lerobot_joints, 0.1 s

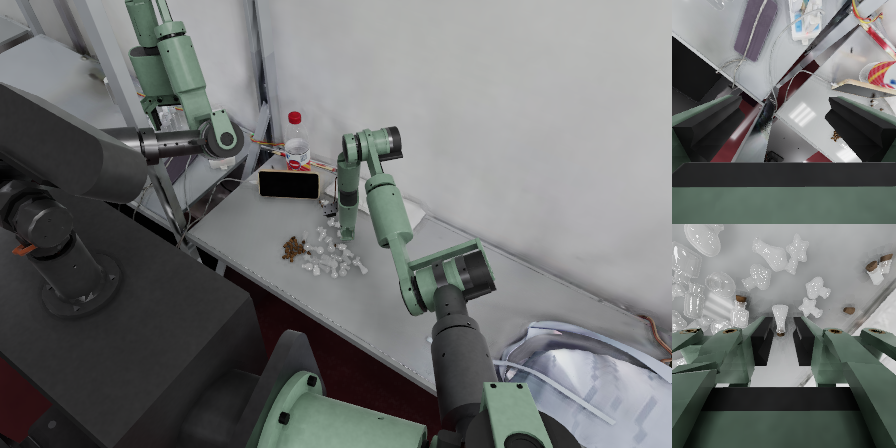R joints 163 -107 -113 -35 24 90 -80, 516 62 22, 15 10 -98, 80 57 18, 21. L joints 9 107 -134 -101 81 143 18, 407 459 240, 0 0 -100, 66 -75 0, 75. Camera -109 -328 953, 52 35 -78, 56 -83 0
{"right_j1.pos": 163.5, "right_j2.pos": -107.5, "right_j3.pos": -113.5, "right_j4.pos": -35.4, "right_j5.pos": 24.5, "right_j6.pos": 90.1, "right_j7.pos": -80.3, "right_grip.pos": 28, "left_j1.pos": 9.2, "left_j2.pos": 107.2, "left_j3.pos": -134.1, "left_j4.pos": -100.9, "left_j5.pos": 80.6, "left_j6.pos": 143.4, "left_j7.pos": 17.9, "left_grip.pos": 100}

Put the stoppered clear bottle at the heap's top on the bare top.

{"right_j1.pos": 163.5, "right_j2.pos": -107.5, "right_j3.pos": -113.5, "right_j4.pos": -35.4, "right_j5.pos": 24.5, "right_j6.pos": 90.1, "right_j7.pos": -80.3, "right_grip.pos": 22, "left_j1.pos": 9.2, "left_j2.pos": 107.2, "left_j3.pos": -134.1, "left_j4.pos": -100.9, "left_j5.pos": 80.6, "left_j6.pos": 143.4, "left_j7.pos": 17.9, "left_grip.pos": 100}
